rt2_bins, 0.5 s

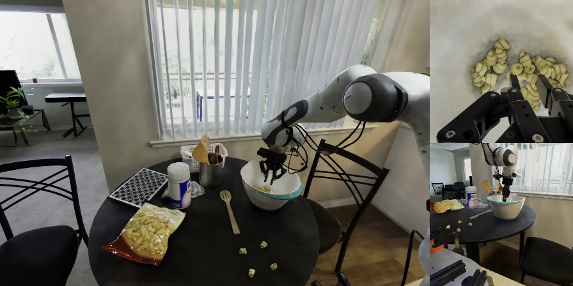R 649 15 139, -5 15 -99, 79 61 6, 26. Camera -89 521 736, 87 -26 -42, -28 -96 2

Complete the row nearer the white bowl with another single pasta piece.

0 127 133 102 127 128 128 179
